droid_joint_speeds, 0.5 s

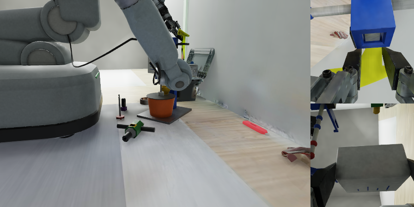R joints -36 41 -49 71 102 -32 -63, 326 -51 266, 8 100 3, 0 3 -100, 83. L joints 116 69 -45 -120 66 18 10, 459 45 382, 45 -51 -74, 78 62 4, 25. Camera 107 -903 331, 21 94 -27, 98 -22 0

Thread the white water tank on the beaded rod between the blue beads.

[0.05, -0.03, -0.05, 0.07, 0.10, 0.04, 0.12, 0.58, 0.00, 0.00, 0.00, 0.00, 0.00, 0.00, 0.00, 1.00]
